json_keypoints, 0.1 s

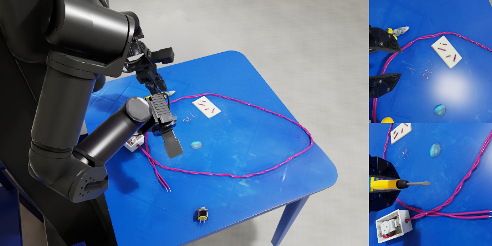R 173 -44 122, 13 43 -89, -99 0 -14, 21. L 233 128 125, 39 -7 -92, -43 -90 -11, 41. Camera -17 -745 1040, 23 59 -77, 93 -36 0
{"right": {"points": [157.7, -95.8, 229.6, 193.3, -44.3, 125.2, 153.1, -44.3, 119.4]}, "left": {"points": [186.8, 136.7, 235.0, 220.0, 100.6, 121.2, 246.1, 155.3, 127.9]}}

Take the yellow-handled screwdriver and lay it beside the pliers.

{"right": {"points": [178.5, -88.5, 230.8, 204.6, -36.1, 125.5, 185.0, -37.1, 122.0]}, "left": {"points": [182.7, 130.0, 238.9, 217.0, 92.5, 126.2, 245.4, 144.6, 133.3]}}
